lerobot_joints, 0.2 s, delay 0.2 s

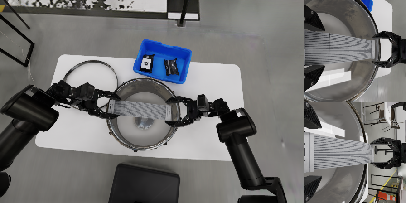R joints -40 -34 40 -81 -23 9 74, 460 -22 184, -13 90 -41, 99 14 0, 88. L joints -29 61 -24 -113 25 36 -70, 434 185 222, 10 -71 -69, -99 -13 0, 68. Camera 304 7 861, 28 5 -96, 19 -98 0
{"right_j1.pos": -40.1, "right_j2.pos": -33.8, "right_j3.pos": 39.9, "right_j4.pos": -81.2, "right_j5.pos": -22.9, "right_j6.pos": 9.2, "right_j7.pos": 74.4, "right_grip.pos": 85, "left_j1.pos": -29.5, "left_j2.pos": 60.5, "left_j3.pos": -24.0, "left_j4.pos": -113.4, "left_j5.pos": 24.9, "left_j6.pos": 36.4, "left_j7.pos": -69.7, "left_grip.pos": 66}

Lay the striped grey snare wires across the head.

{"right_j1.pos": -39.7, "right_j2.pos": -33.8, "right_j3.pos": 39.9, "right_j4.pos": -80.5, "right_j5.pos": -22.8, "right_j6.pos": 8.3, "right_j7.pos": 74.3, "right_grip.pos": 41, "left_j1.pos": -29.5, "left_j2.pos": 60.6, "left_j3.pos": -24.0, "left_j4.pos": -113.4, "left_j5.pos": 24.9, "left_j6.pos": 36.3, "left_j7.pos": -69.7, "left_grip.pos": 26}
